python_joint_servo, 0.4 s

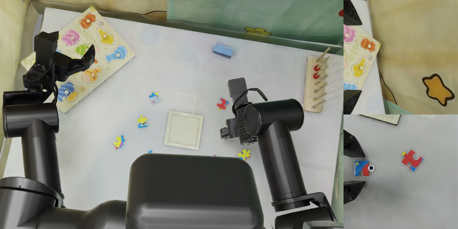R joints -7 -9 20 -87 -27 84 -18, 279 -153 23, 0 0 -100, 29 -96 0, 42. L joints 5 6 19 -90 -10 21 -35, 474 341 147, 78 -19 -60, -24 -97 0, 103. Camera 107 19 1331, 15 2 -99, 13 -99 0
right.servo_j([-0.114, -0.149, 0.346, -1.525, -0.475, 1.467, -0.310])
right.gripper.move(0.042)
left.servo_j([0.095, 0.110, 0.327, -1.567, -0.180, 0.368, -0.608])
left.gripper.move(0.103)

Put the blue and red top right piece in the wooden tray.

right.servo_j([-0.123, -0.155, 0.367, -1.501, -0.470, 1.444, -0.299])
